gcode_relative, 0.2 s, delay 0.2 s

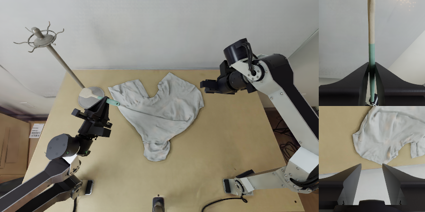R 348 -212 240, 36 16 -92, -4 99 15, 41. L 288 191 271, 90 -39 20, -7 32 95, 8. Camera 41 3 702, 46 -1 -89, 0 -100 1

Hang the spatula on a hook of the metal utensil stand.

T1 G91 G1 X-0.2 Y-4.0 Z0.0 A-0.2 B-0.2 C-0.5 S42.4
T2 G91 G1 X1.5 Y20.4 Z5.7 A-3.0 B0.2 C3.1 S0.0
